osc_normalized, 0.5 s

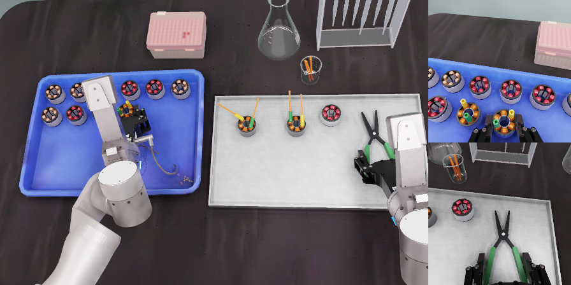R 463 -189 20, 76 10 -64, 13 -99 0, 57. L 549 279 22, 81 22 -55, 26 -97 0, 34. Camera 125 -18 857, 39 13 -91, 5 -99 -12

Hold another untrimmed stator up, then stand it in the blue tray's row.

[-0.013, 0.002, 0.152, -0.001, -0.002, 0.003, -0.60, 0.003, -0.003, 0.091, 0.003, 0.000, 0.005, -0.36]
